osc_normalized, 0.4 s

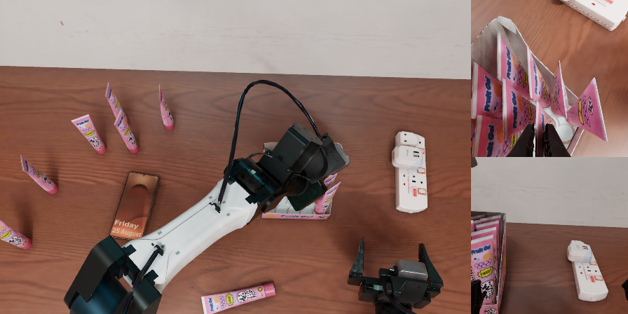R 242 -267 196, 99 -12 -6, -11 -98 15, 96. L 391 -146 160, 37 -56 -74, -86 -51 -5, 6. Camera 75 -4 878, 44 2 -90, 4 -100 0

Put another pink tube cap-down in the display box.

[0.000, 0.000, 0.000, 0.000, 0.000, 0.000, -1.00, 0.006, -0.006, -0.065, 0.019, 0.021, -0.005, 1.00]
